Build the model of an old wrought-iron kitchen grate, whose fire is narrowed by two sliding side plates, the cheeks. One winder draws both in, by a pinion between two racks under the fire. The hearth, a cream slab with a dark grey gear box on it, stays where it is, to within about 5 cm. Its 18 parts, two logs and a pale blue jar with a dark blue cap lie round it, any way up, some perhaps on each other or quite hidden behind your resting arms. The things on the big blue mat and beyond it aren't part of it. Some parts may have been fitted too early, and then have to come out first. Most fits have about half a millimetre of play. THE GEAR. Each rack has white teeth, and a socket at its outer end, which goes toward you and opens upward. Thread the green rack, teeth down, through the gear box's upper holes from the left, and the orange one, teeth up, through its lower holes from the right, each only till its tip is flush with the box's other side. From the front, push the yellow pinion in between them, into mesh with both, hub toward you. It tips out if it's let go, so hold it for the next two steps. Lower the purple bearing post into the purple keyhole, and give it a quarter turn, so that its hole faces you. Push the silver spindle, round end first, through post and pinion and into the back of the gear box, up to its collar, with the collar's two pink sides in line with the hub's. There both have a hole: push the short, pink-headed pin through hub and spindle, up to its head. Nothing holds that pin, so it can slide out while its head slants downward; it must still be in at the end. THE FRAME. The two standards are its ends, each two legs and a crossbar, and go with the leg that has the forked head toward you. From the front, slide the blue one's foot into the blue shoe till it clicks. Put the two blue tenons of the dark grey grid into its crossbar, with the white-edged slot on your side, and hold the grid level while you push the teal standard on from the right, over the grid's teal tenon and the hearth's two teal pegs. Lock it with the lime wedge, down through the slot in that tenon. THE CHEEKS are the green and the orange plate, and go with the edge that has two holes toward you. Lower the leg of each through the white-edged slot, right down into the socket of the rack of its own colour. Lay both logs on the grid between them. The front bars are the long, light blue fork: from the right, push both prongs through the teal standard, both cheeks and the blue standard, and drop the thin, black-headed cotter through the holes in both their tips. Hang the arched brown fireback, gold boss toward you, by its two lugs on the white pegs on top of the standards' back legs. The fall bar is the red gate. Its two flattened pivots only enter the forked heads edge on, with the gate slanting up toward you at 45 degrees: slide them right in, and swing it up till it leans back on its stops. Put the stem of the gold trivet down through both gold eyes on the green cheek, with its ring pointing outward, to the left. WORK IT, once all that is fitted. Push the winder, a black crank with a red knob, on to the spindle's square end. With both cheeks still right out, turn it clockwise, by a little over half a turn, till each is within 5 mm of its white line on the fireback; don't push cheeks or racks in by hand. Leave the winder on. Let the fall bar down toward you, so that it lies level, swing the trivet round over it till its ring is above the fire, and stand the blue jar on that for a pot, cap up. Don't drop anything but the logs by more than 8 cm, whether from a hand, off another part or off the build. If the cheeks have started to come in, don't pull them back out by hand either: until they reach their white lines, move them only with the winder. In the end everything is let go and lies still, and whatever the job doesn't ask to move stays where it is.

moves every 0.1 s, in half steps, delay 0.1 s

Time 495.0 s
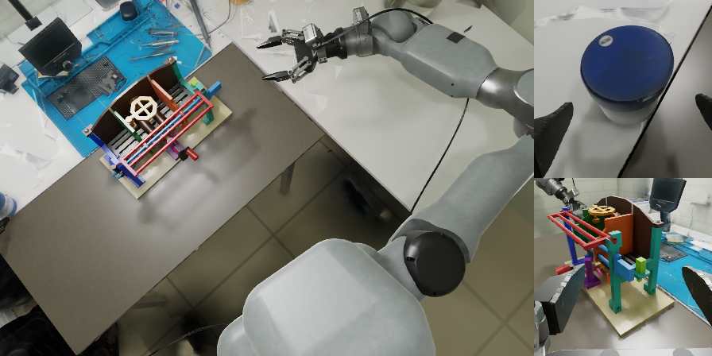C574 R495715377403518485484500599080e624673327 L331758301517570569597501475094e390667210

L503524521
L503520517
L501514512
L501510512
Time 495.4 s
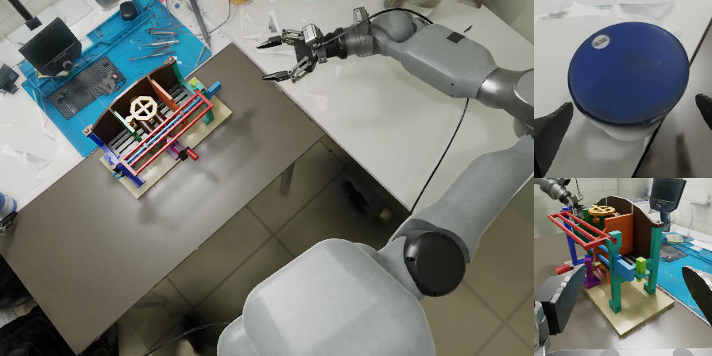C574 R495715377403518485484500599080e624673327 L332763305517571569597501475094e390670214

L498504508
L498500504
hold
hold
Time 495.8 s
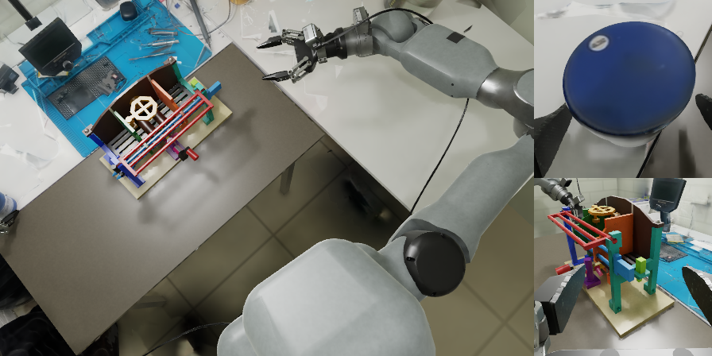C574 R495715377403518485484500599080e624673327 L332764306517571569597501475094e390671215

L497500501500500500460
L497500501500500500460
L500500500500500500460
L502500501500500500460
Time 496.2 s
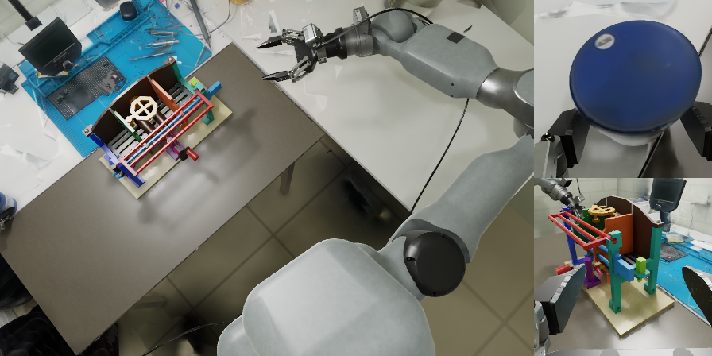C574 R495715377403518485484500599080e624673327 L332764306517571569597501475063e390671216

L500500500500500500460
L498500499500500500460
L498500499500500500460
hold
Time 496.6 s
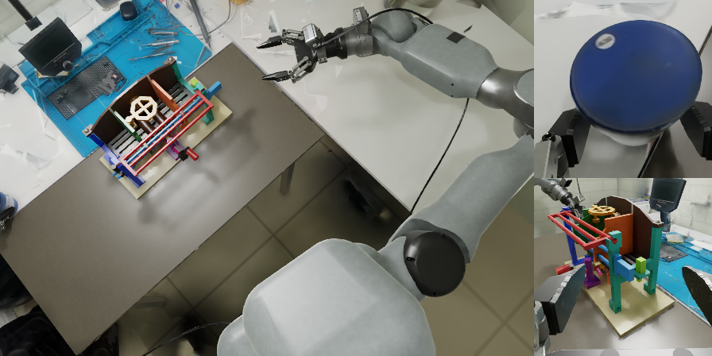C574 R495715377403518485484500599080e624673327 L332764306517571569597501475063e390671215

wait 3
L501478498
L499458497
L520436505504496502490
L545430512505494503490
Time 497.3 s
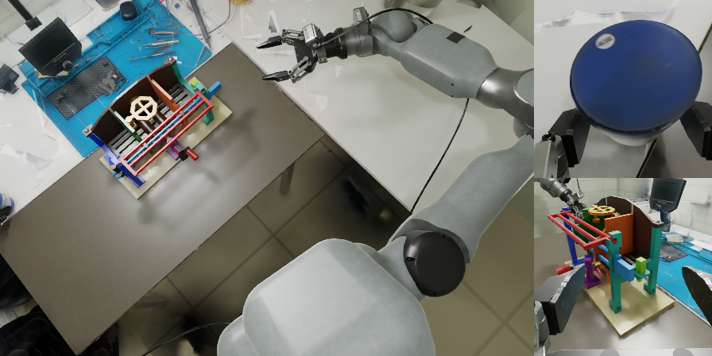C574 R495715377403518485484500599080e624673327 L332759305516571569597502476063e391667213

L581424525509496500490
L599428533511498501490
L608430533511498501490e519466403
L608432533511496501490e519486403
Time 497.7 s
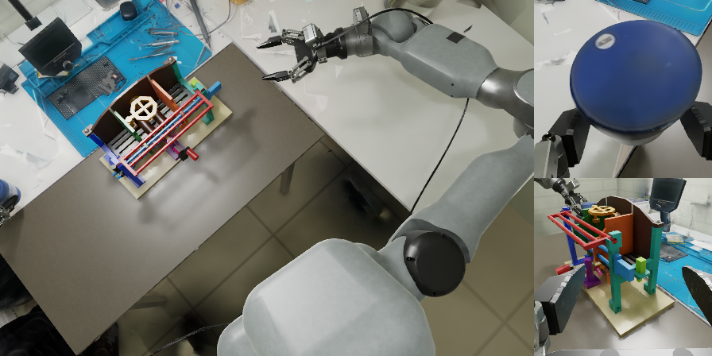C574 R495715377403518485484500599080e624673327 L345746309511568572598505481063e393653197

L609422540512496499490
L611420541509498500490
L605424540507496499490
L601432538504494495490
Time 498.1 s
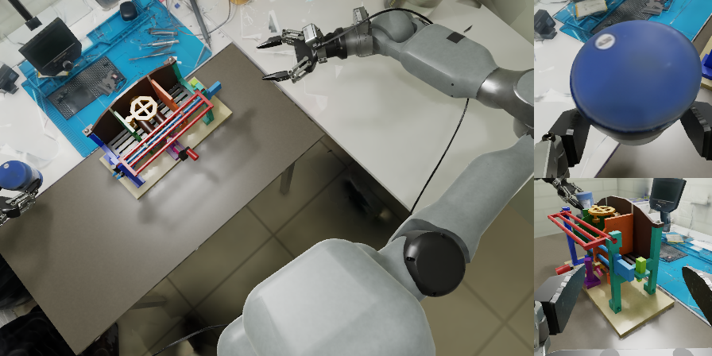C574 R495715377403518485484500599080e624673327 L365732316506564576599507486063e397650182

L600430540503494495490e506508472
L598426541503492495490e505508480
L601424545503492495490
L601428545502492496490
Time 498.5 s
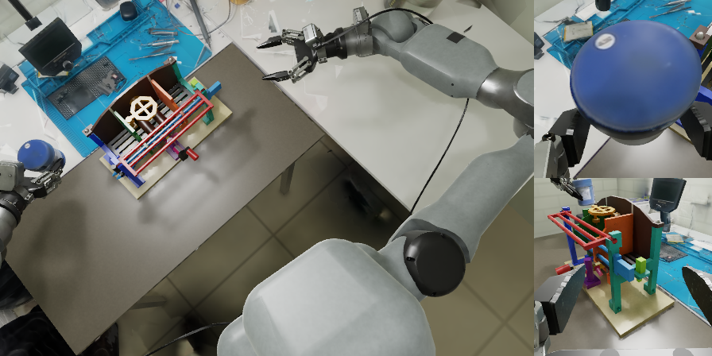C574 R495715377403518485484500599080e624673327 L383719324503564577600502494063e398650178

L602434547499490497490
L603444548499490497490
L605454553497490501490
L602466556495488502490
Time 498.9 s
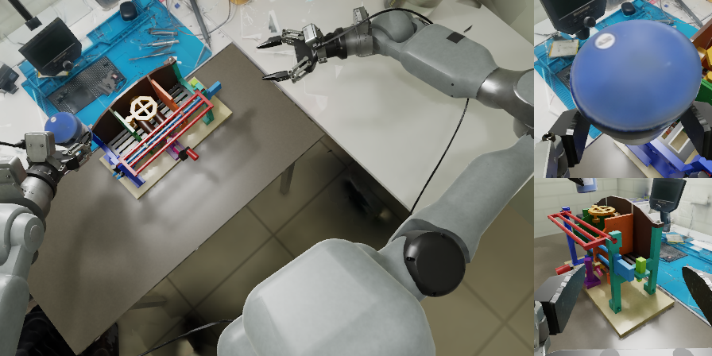C574 R495715377403518485484500599080e624673327 L401707334497565576600498505063e400641186

L596488558494488504490
L587506556495486506490
L575516548495488506490e515470600
L566514542495490506490e515484591
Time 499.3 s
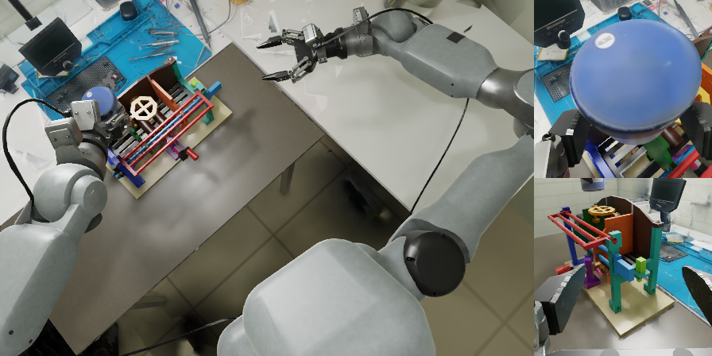C574 R495715377403518485484500599080e624673327 L419705345487567573599501517063e404629205

L548512535496492503490
L537506530496494503490
L521504521499494502490
L523500517501496503490
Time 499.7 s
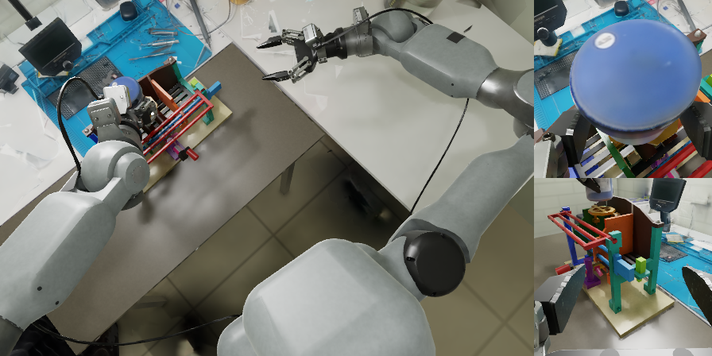C574 R495715377403518485484500599080e624673327 L428708351481570569597504523063e407626219

L509500509
L506496505
L496496503
L499496502e494508499
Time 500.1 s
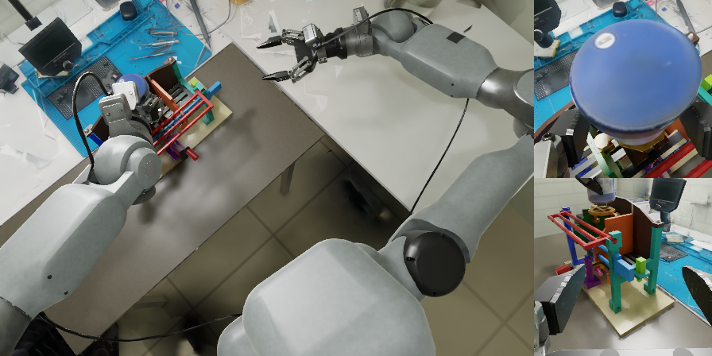C574 R495715377403518485484500599080e624673327 L430709353479570569597505524063e409625223

L499496502
hold
hold
hold
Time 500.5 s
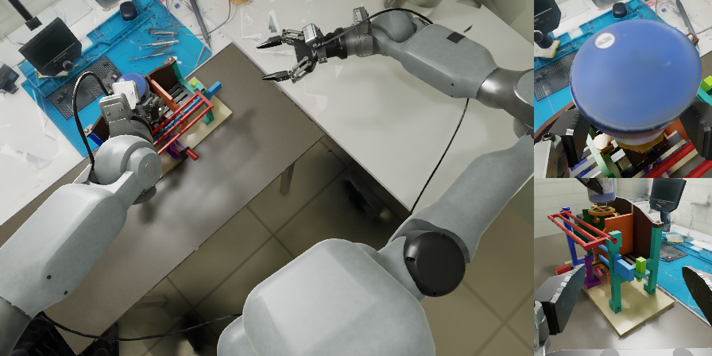C574 R495715377403518485484500599080e624673327 L430709353479569569597505524063e408625223

L498504499
L498510499503500504490
L499514497
L503520495498500504490
L501518498
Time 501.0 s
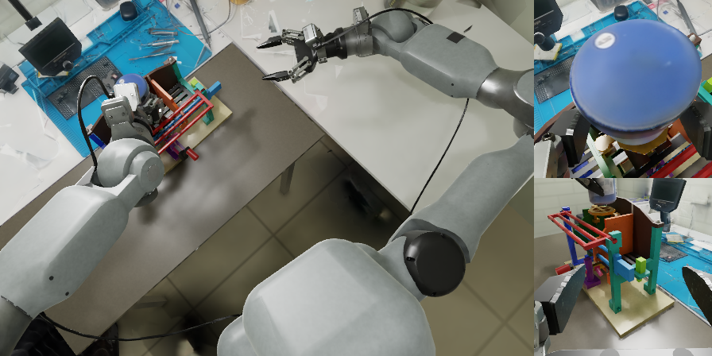C574 R495715377403518485484500599080e624673327 L430710353478568570597506524063e408626224

L503516499
L501514498
L501510498
L502510496
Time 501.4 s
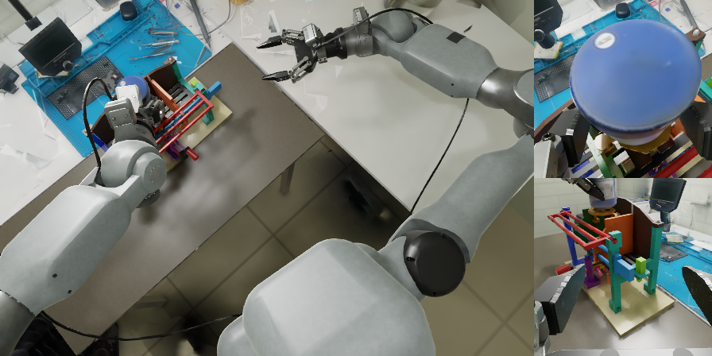C574 R495715377403518485484500599080e624673327 L430711353477568570597507525063e408626225

L504510497
L503510499
L501510498
L501510498
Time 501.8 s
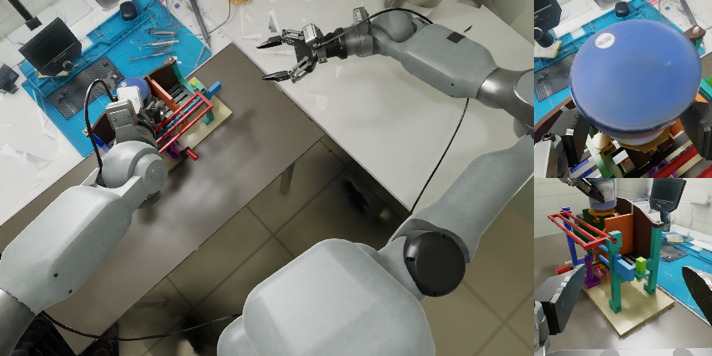C574 R495715377403518485484500599080e624673327 L430712353477568570597507524063e408627225

L501510498
L503508499
L504508497
L502506496
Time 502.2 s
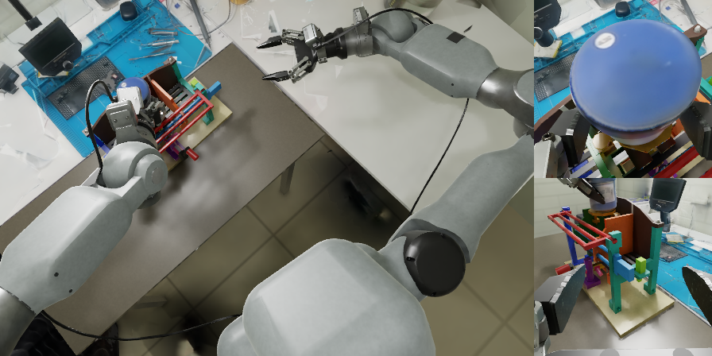C574 R495715377403518485484500599080e624673327 L430713353477568570597507525063e407627225

L502506496
L502508496
L501506498
L500500500
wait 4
L500500500500500500524
L500500500502500501524
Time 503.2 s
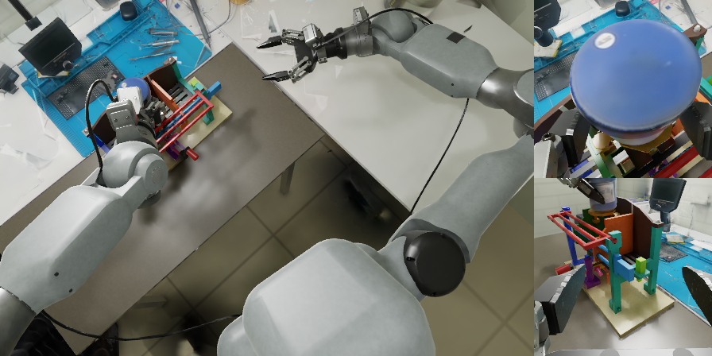C574 R495715377403518485484500599080e624673327 L430713353477568570597507524064e408627225

L500500500502500501521
L500500500500500500506
hold
hold
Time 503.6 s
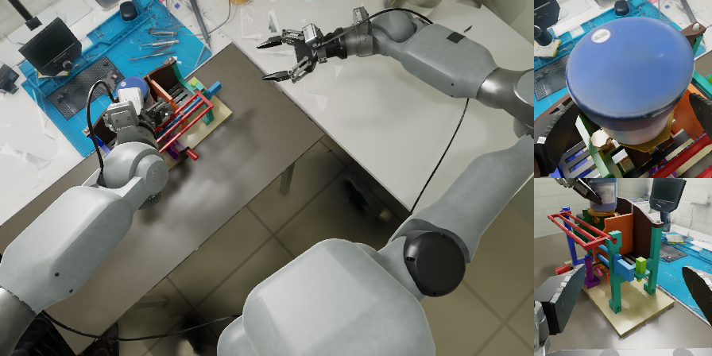C574 R495715377403518485484500599080e624673327 L430713353477568570597508524086e407627225

hold
L501492494
L503488488
L507476475
L513466467
L516460466
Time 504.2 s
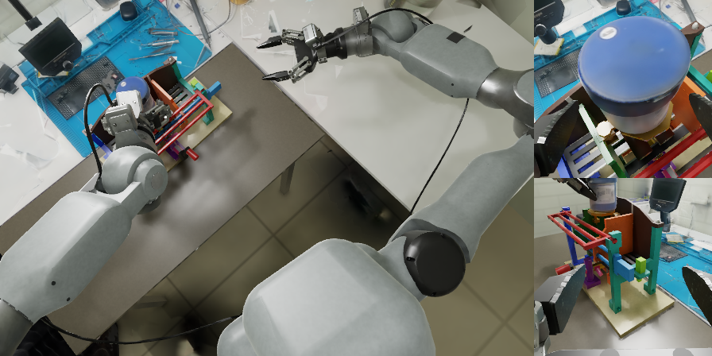C574 R495715377403518485484500599080e624673327 L430710349477568570597508525086e407626222

L516462466
L510476478e492506474
L505490494e491510491
L505502498
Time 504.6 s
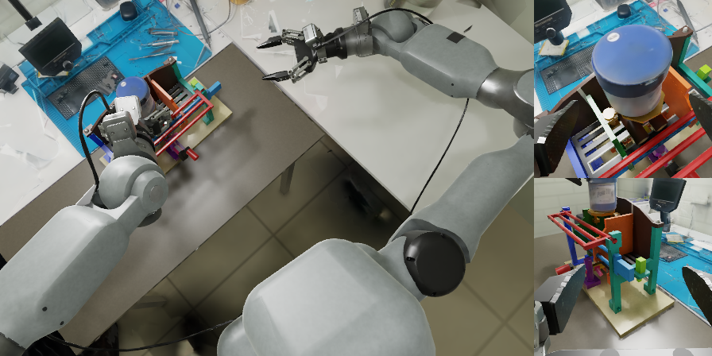C574 R495715377403518485484500599080e624673327 L432704344477567570597508525086e407625215

hold
hold
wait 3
L484504488505508498494
L468508474511516496494
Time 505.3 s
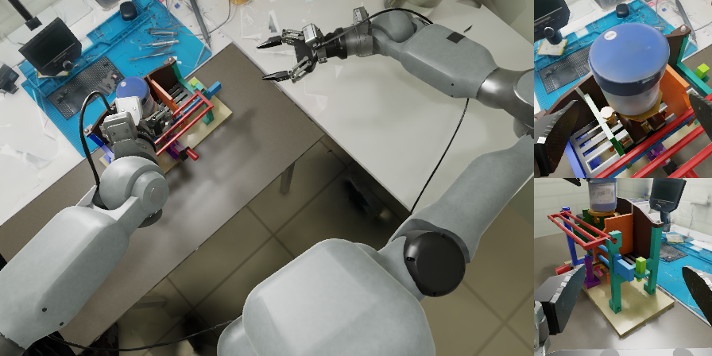C574 R495715377403518485484500599080e624673327 L432704344478567571597507523085e405627212

L441522451514522493495
L431522439519528493500
L410530423523532489500e474664314
L404532418527538489500e503674323
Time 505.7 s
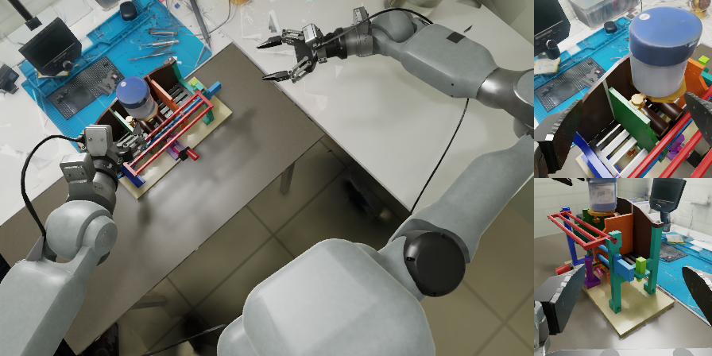C574 R495715377403518485484500599080e624673327 L422705335496556583600504502080e398645188

L388536413526536486500
L387528416528538487500
L384526422527534490500
L387534425521528492500
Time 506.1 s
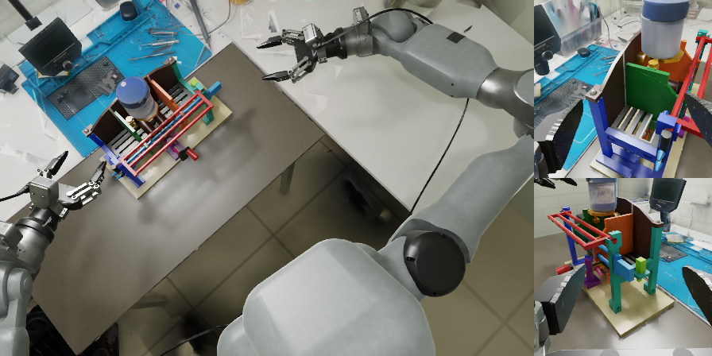C574 R495715377403518485484500599080e624673327 L405709318529536589595499470080e400669164

L403530439518524495500
L415528450515522496500
L434524461510516498500e478496547
L445526468505510498500e482508538
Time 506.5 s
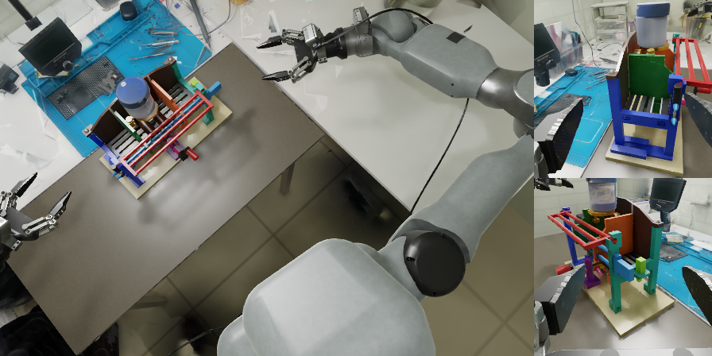C574 R495715377403518485484500599080e624673327 L389712306548521585587501451080e398668169

L462510478507508499500
L472508485504508500500
L484504492
L489504499
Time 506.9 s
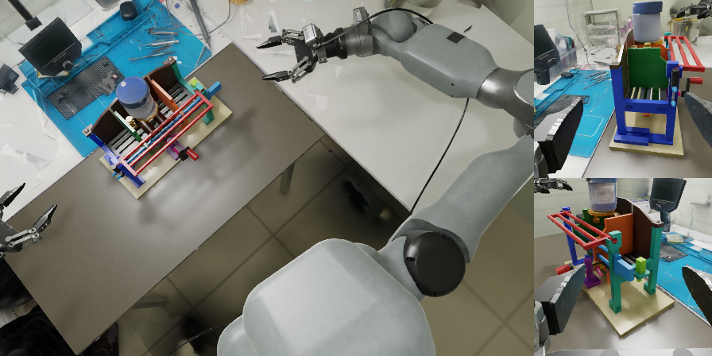C574 R495715377403518485484500599080e624673327 L383714301554517583584501445080e395668175

hold
hold
hold
hold
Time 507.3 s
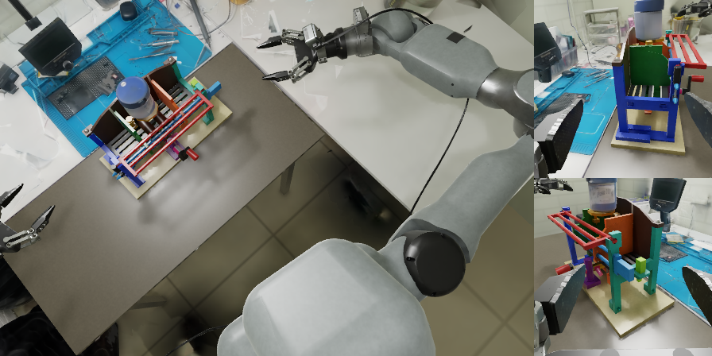C574 R495715377403518485484500599080e624673327 L382715301553517583584501446080e395668176

hold
hold
hold
hold
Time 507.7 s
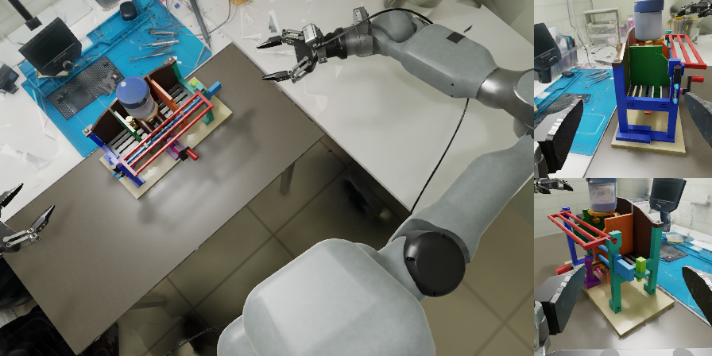C574 R495715377403518485484500599080e624673327 L382715301554517583584502445080e395668176

hold
hold
hold
hold
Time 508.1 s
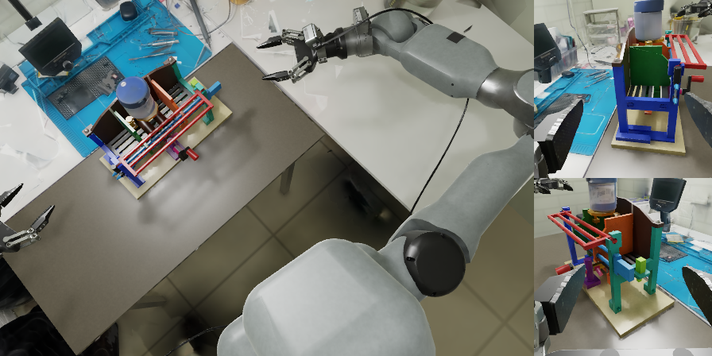C574 R495715377403518485484500599080e624673327 L382715301554517583584502445080e395668176

hold
hold
hold
hold
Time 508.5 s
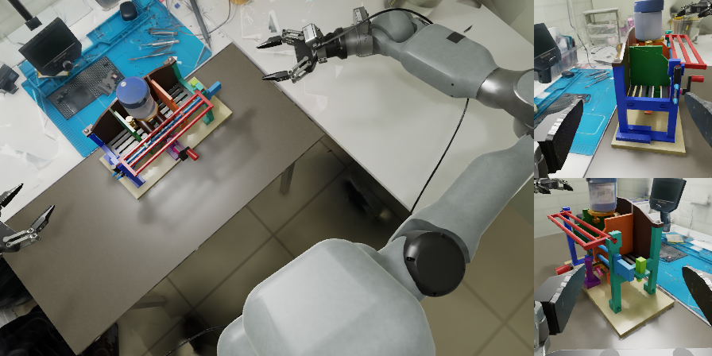C574 R495715377403518485484500599080e624673327 L382715301554517583584502445080e395668176

done
